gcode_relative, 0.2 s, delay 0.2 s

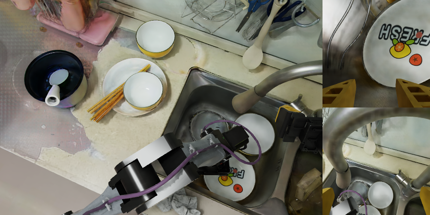R 272 -271 299, 83 1 -56, 1 -100 0, 93. L 203 -137 -89, -14 -14 -98, 2 -99 14, 43. Camera 69 22 809, 35 1 -94, 6 -100 1

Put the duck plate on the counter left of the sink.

T2 G91 G1 X-0.3 Y0.7 Z-0.2 A0.2 B0.1 C-0.2 S42.5
